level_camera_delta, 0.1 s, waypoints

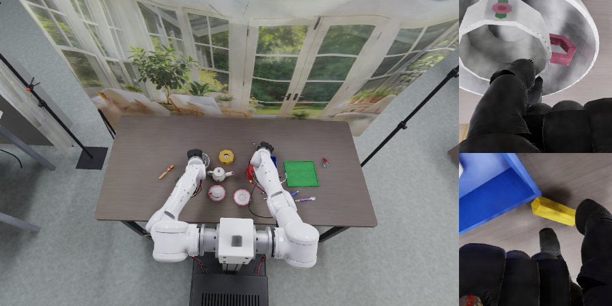R 225 1387 801, -47 74 47, -81 -15 -57, 32, tips 7 -122 196, 11 -167 193, -3 -123 118, 10 -123 107, 24 -121 99. L -155 1350 724, 34 91 25, -61 1 80, 1, tips -11 136 189, -14 145 187, -28 122 116, -12 121 111, 6 120 103. Camera 1408, 2 87 49, 100 -2 0

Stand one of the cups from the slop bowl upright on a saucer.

R500503499500500499501 L499494503501501501499t500500500i500500500
